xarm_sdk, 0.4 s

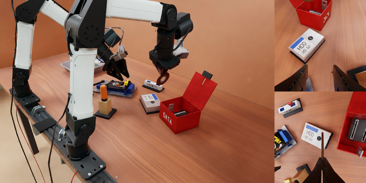R 384 -253 197, 29 23 -93, -14 -95 -28, 3. L 342 -69 133, 9 -81 -58, -100 -10 -2, 35. Camera -183 -695 521, 60 62 -50, 72 -70 0
right.set_servo_cartesian([383.6, -252.9, 196.6, -163.4, -14.2, -12.4])
right.set_gripper_position(24)
left.set_servo_cartesian([342.3, -69.2, 132.7, -177.6, -54.6, -86.4])
left.set_gripper_position(325)

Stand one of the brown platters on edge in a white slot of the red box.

right.set_servo_cartesian([396.6, -328.4, 177.3, -175.8, -15.1, -17.2])
right.set_gripper_position(0)
left.set_servo_cartesian([336.0, -42.0, 127.8, -184.2, -45.9, -70.0])
left.set_gripper_position(314)
